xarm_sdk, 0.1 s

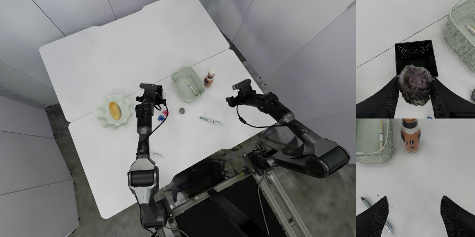R 348 -296 188, 52 1 -85, 4 -100 1, 65. L 539 79 158, 53 -30 -79, -50 -86 -2, 36. Camera 204 111 924, 21 -12 -97, -43 -90 2
right.set_servo_cartesian([348.2, -295.5, 187.7, 179.7, -31.3, 2.2])
right.set_gripper_position(561)
left.set_servo_cartesian([539.4, 78.6, 157.7, -178.7, -37.7, -31.1])
left.set_gripper_position(313)

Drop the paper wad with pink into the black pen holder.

right.set_servo_cartesian([348.2, -295.7, 187.6, 179.6, -31.3, 2.2])
right.set_gripper_position(574)
left.set_servo_cartesian([564.0, 63.1, 151.1, -179.3, -38.0, -28.3])
left.set_gripper_position(0)
